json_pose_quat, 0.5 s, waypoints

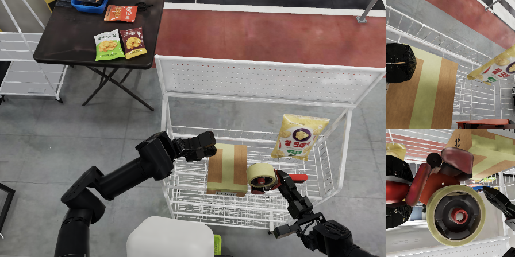R 409 -357 200, 92 38 -14, 14 2 99, 30. L 518 -117 168, 31 -61 -73, -95 -24 -21, 0. Camera 60 -40 1218, 47 1 -88, 2 -100 0
{"right": {"position": [0.409, -0.357, 0.200], "rotation": [0.355, 0.431, 0.619, 0.552], "gripper": 0.030}, "left": {"position": [0.518, -0.117, 0.168], "rotation": [0.139, 0.709, -0.603, 0.340], "gripper": 0.000}}

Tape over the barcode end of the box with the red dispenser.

{"right": {"position": [0.440, -0.273, 0.211], "rotation": [0.170, 0.401, 0.797, 0.418], "gripper": 0.000}, "left": {"position": [0.442, -0.066, 0.132], "rotation": [-0.080, 0.532, -0.689, 0.486]}}
